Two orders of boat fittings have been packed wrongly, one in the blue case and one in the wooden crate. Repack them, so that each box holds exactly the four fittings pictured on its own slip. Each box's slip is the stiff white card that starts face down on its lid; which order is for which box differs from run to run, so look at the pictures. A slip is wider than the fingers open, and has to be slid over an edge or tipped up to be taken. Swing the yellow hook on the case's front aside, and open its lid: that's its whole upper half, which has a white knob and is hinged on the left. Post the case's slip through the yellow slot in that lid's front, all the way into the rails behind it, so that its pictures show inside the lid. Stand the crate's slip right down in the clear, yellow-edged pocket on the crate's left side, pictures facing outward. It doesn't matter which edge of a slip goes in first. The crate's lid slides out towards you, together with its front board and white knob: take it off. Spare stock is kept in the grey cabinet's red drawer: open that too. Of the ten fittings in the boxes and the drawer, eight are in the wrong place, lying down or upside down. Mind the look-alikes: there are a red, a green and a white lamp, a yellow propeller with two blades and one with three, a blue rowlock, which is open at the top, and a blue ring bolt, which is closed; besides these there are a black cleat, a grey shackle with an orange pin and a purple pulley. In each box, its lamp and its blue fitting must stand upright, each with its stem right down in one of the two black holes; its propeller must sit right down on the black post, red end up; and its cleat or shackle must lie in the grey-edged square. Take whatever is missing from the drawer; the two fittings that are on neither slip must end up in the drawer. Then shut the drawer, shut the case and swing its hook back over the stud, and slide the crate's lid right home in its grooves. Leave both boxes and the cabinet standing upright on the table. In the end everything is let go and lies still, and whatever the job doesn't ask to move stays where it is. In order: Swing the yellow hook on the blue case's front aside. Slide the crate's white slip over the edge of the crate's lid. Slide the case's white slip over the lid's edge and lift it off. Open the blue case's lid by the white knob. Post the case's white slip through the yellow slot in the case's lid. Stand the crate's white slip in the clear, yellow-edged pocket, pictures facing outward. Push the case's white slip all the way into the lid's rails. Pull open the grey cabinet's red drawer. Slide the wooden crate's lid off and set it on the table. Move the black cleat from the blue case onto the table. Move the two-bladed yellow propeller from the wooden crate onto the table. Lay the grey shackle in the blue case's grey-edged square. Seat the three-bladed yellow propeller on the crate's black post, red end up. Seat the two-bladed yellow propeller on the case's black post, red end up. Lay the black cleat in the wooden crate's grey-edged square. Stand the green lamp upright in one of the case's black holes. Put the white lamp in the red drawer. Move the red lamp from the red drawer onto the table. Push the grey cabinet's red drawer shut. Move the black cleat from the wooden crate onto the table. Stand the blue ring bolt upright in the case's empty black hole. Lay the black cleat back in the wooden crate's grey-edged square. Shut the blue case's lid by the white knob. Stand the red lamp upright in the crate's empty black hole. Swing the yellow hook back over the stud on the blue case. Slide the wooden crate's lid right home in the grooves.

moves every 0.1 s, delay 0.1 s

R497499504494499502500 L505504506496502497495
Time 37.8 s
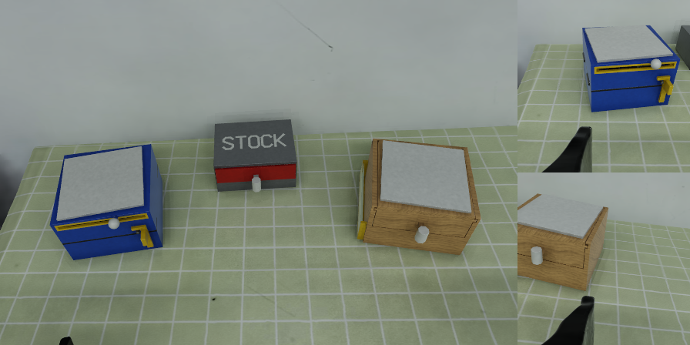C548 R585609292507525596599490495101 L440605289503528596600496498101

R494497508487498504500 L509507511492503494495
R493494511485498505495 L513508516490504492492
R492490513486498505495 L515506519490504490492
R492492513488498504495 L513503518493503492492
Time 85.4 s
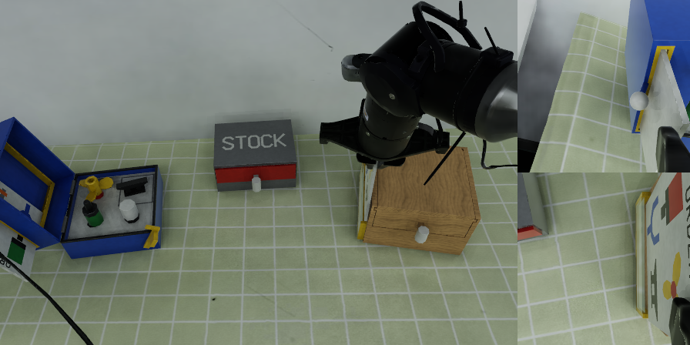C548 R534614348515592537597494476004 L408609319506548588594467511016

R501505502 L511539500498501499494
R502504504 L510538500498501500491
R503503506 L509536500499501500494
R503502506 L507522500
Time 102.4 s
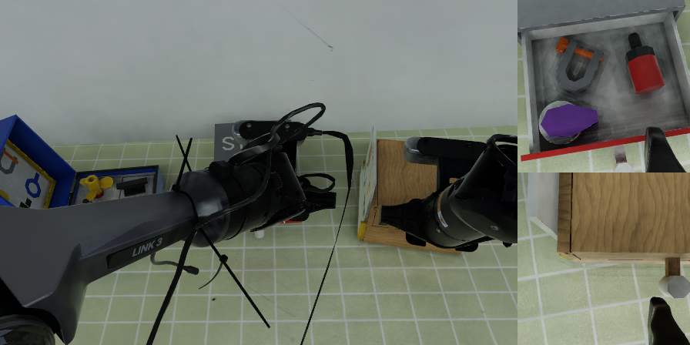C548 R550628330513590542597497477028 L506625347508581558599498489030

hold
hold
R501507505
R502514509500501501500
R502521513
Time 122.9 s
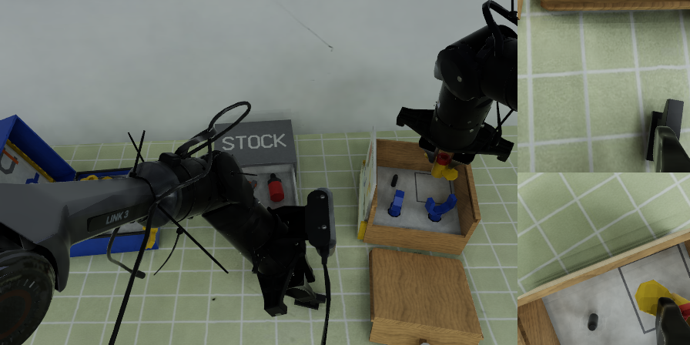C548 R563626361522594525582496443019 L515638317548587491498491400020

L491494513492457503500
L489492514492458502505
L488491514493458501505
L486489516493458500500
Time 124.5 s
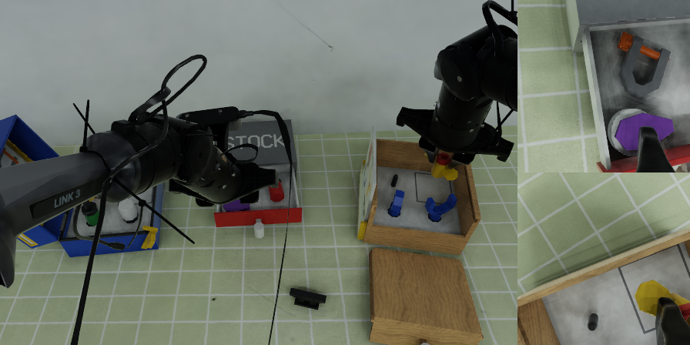C548 R563626361522594525582496443019 L491628354524587543597482484037

L497506521509529513500
L498501514506518508500
L498496511505509504500
L498494509503502501500
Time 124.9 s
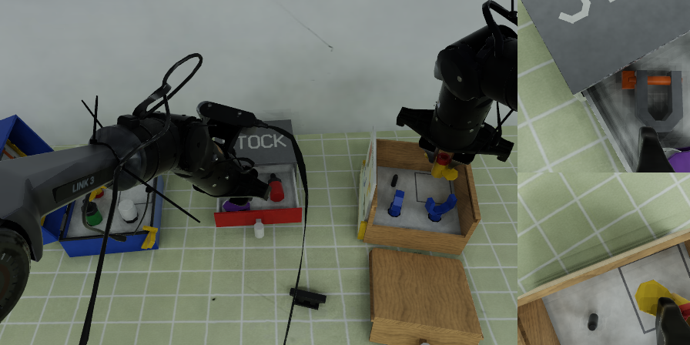C548 R563626361522594525582496443019 L491632358525588541589496455037

L497494508
L497494507
L497494506
L497495505
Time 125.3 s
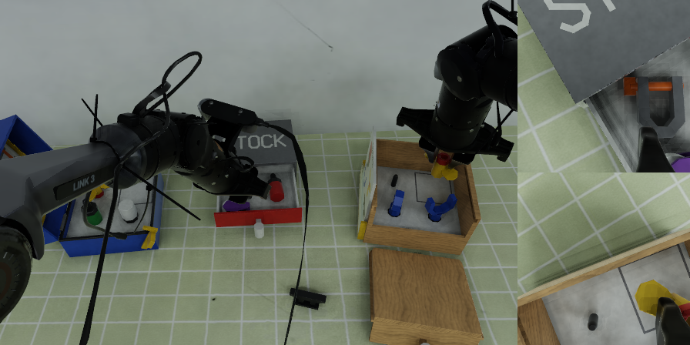C548 R563626361522594525582496443019 L490631359525587542589497454037

L498497503
L499498502
hold
hold
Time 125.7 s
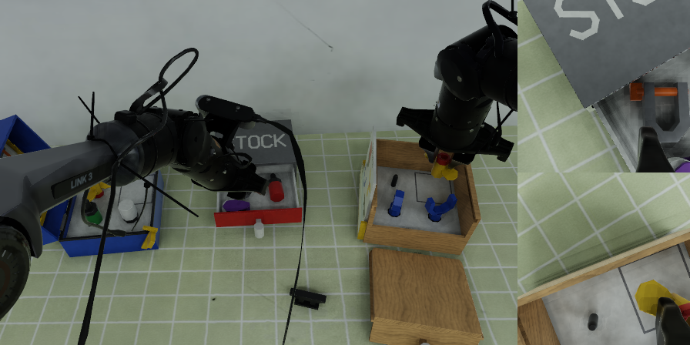C548 R563626361522594525582496443019 L490630360525587543589497454037

hold
hold
L502508504500500500505
L504515508501500501505
L505521511
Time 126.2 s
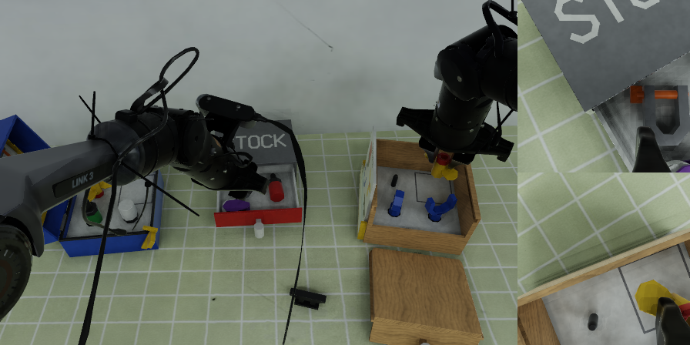C548 R563626361522594525582496443019 L490631360525587543589497454040

L505522513
L504514510
L503506506
L502501503
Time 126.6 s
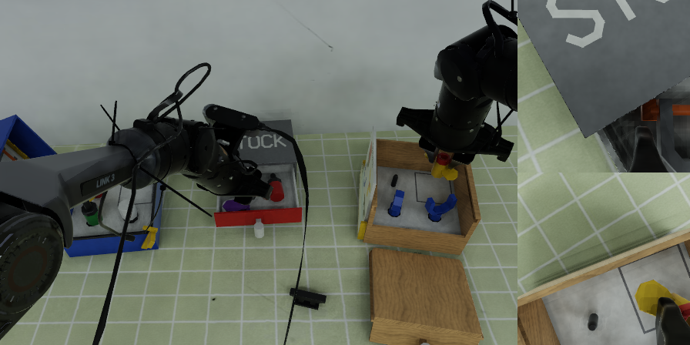C548 R563626361522594525582496443019 L491637363524587543589498454042

L501501502
L501501502
hold
L501500501500500500495
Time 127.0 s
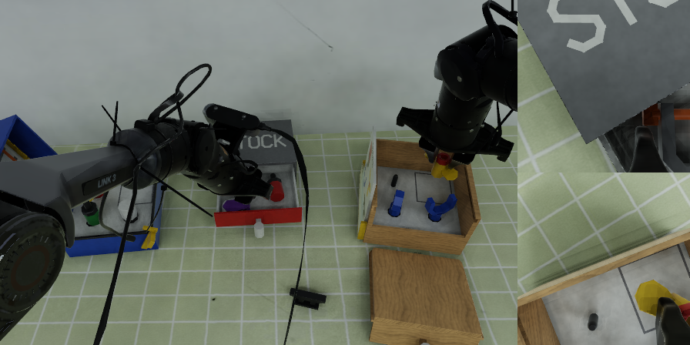C548 R563626361522594525582496443019 L491638364524587543589498454042

L500500500500500500495
L500500499500499500492
L500500499500499500492
L501500499500500500492
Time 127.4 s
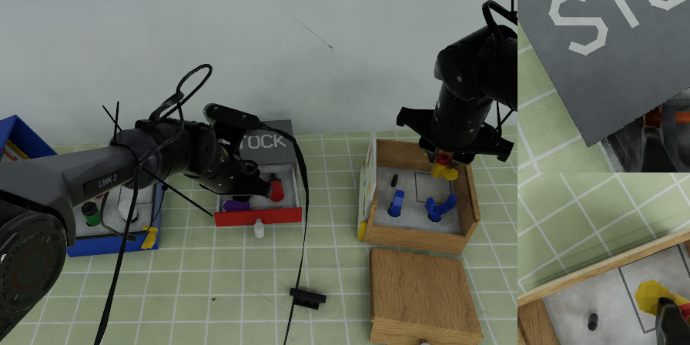C548 R563626361522594525582496443019 L491638364524587544589498455033

L501500499500500500492
L501500499500501500492
L501500499500501500495
L501500499500500500495
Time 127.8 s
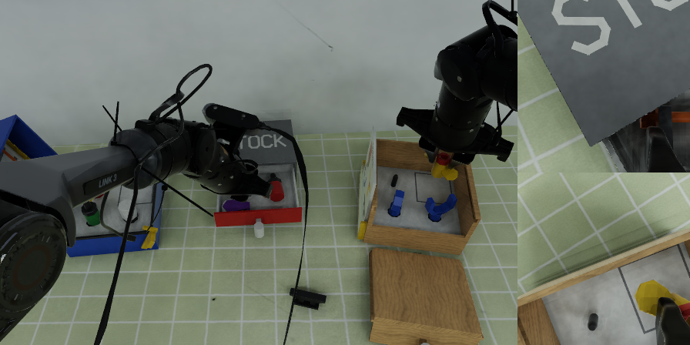C548 R563626361522594525582496443019 L491638364524587544589498455029

L502499496500500500506
L503498493
L503498494
L502498496
